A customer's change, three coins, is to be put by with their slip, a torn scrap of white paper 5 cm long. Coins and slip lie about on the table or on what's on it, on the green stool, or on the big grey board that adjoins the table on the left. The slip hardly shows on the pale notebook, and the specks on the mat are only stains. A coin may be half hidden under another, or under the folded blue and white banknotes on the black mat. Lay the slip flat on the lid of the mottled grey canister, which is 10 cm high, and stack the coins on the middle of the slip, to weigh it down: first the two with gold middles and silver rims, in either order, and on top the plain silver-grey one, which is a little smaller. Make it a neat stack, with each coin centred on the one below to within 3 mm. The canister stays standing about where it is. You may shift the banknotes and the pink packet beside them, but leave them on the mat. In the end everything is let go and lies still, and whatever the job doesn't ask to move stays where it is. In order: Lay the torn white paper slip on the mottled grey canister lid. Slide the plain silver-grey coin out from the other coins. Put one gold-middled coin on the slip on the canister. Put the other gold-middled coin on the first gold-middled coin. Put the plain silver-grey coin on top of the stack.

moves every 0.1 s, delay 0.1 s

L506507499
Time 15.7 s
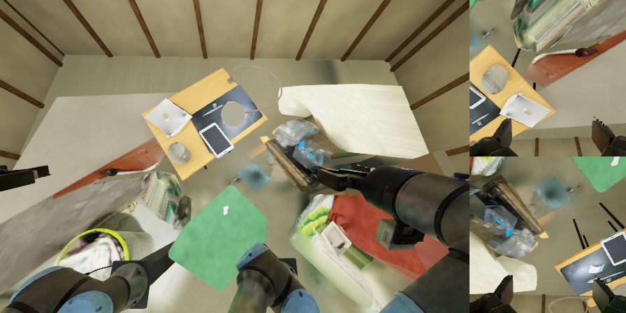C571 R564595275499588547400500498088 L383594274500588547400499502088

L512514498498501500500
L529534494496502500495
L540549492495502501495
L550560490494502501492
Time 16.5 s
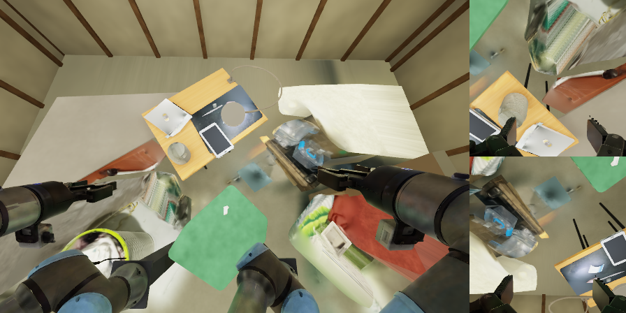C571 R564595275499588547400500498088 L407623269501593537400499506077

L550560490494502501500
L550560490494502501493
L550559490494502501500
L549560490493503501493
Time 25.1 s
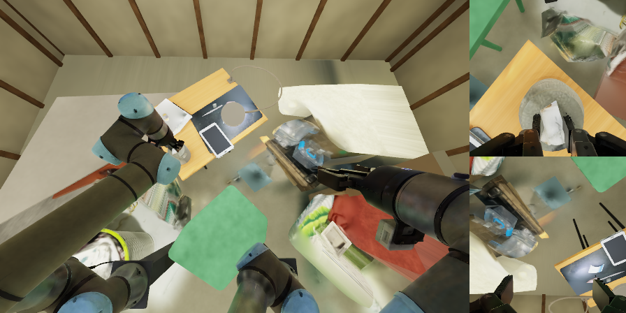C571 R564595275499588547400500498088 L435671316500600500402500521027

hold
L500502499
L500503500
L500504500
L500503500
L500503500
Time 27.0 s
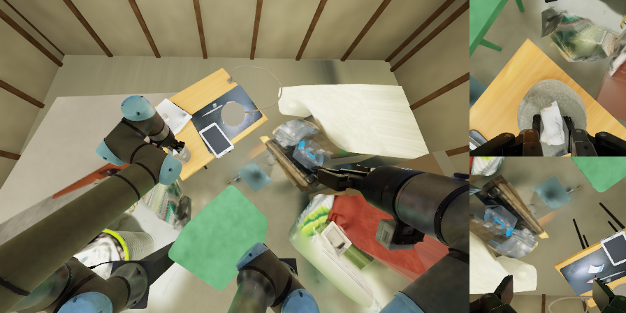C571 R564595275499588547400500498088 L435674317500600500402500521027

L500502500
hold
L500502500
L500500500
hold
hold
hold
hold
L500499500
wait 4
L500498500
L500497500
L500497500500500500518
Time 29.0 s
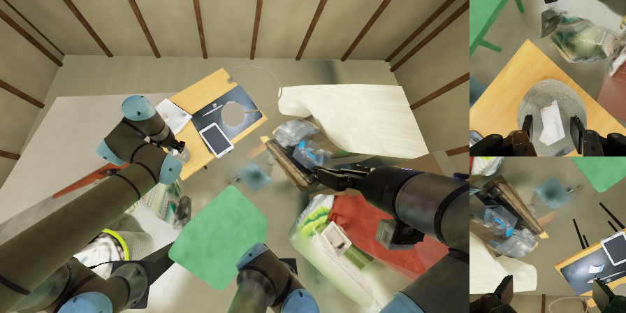C571 R564595275499588547400500498088 L435674316500600500402500521045

L500489501
L491486517499501500492
L483485535500502500492
L473498554500503500491
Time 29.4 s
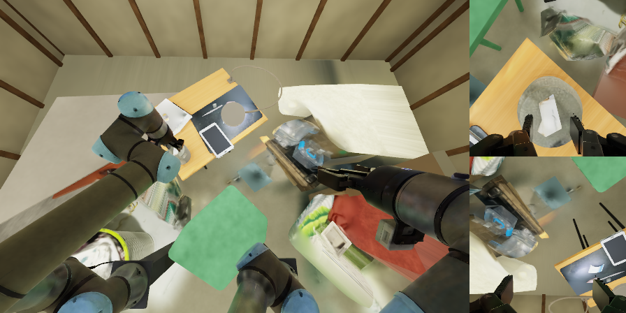C571 R564595275499588547400500498088 L434670320500600500402500522041

L470512558500504500500
L467522563499504500500
L468522562499505500500
L468524562499505501500
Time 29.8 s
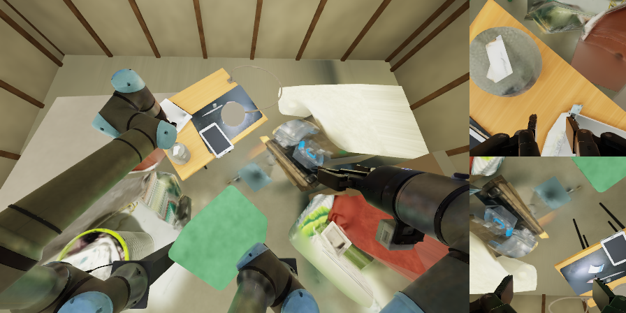C571 R564595275499588547400500498088 L424673341501600500404501526035

L468524561500505501500
L468526562500504501500
L468527561500504500500
L477529543
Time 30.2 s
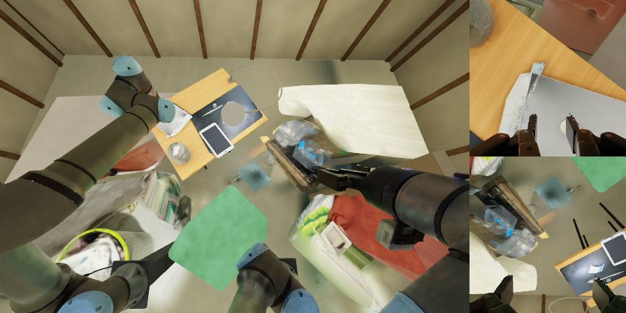C571 R564595275499588547400500498088 L413682364500600500405500532035

L486529525
L496524507
L498516504
L499508500
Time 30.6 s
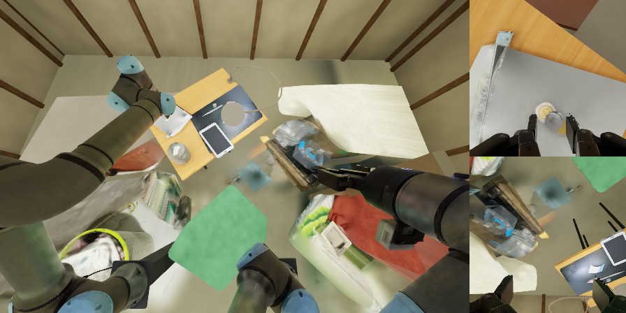C571 R564595275499588547400500498088 L408691373500600500406500534035

L499505499
L499503499
L499502499
L500502499
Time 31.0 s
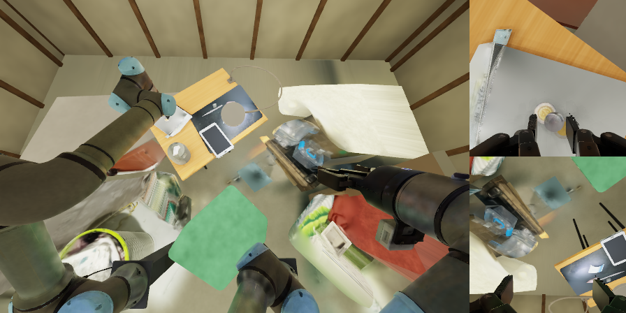C571 R564595275499588547400500498088 L408692373500600500406500534035

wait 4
L500501501
L499502501
L499502502
L499501502
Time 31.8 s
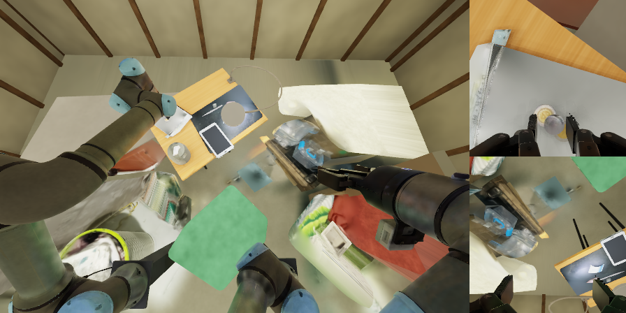C571 R564595275499588547400500498088 L408693373500600500406500534035

L499500502
L499500502
L499501502
L498502502
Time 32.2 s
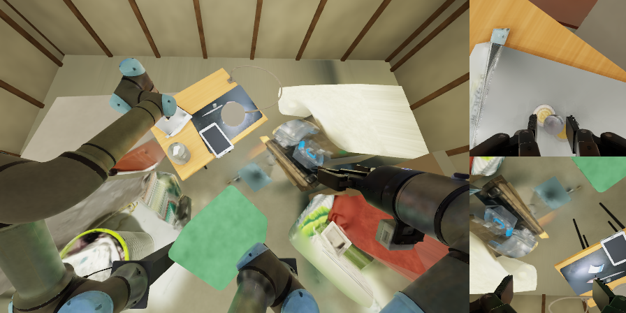C571 R564595275499588547400500498088 L408694373500600500406500534035

L498501502
L498500502
L499501502
L500501502
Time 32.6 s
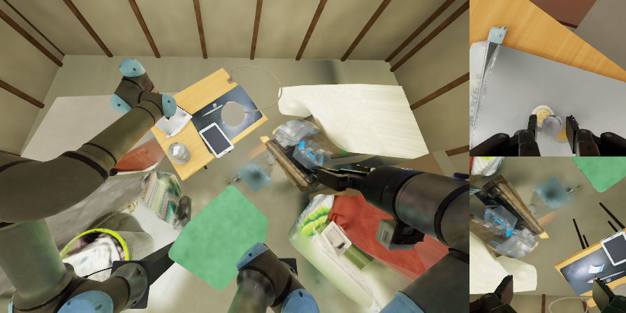C571 R564595275499588547400500498088 L407694374500600500406500534035

L500502501
hold
L500501501
hold
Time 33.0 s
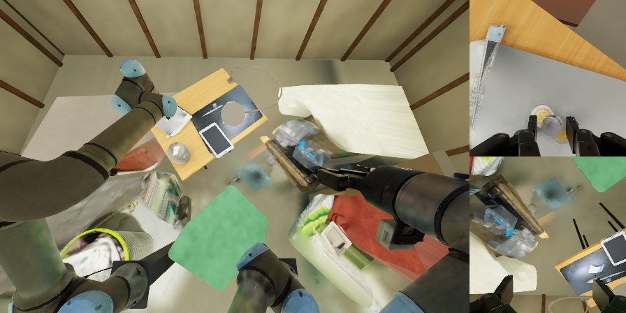C571 R564595275499588547400500498088 L407695374500600500406500534035

L500502501
hold
L500500500
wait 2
L500498500
L500497500
L500496500
L500496500
L500496501
L500496501
